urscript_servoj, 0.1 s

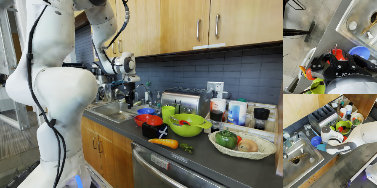R joints 29 9 -5 -131 0 139 85, 487 213 128, 0 0 -100, 88 48 0, 44. Camera -118 -438 382, 73 66 -19, 67 -74 -4
servoj([0.4977, 0.1522, -0.0887, -2.2788, 0.0031, 2.4318, 1.4756])
rq_move(124)

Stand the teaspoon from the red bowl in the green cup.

servoj([0.4914, 0.2289, -0.0859, -2.2669, 0.0135, 2.4964, 1.4306])
rq_move(156)
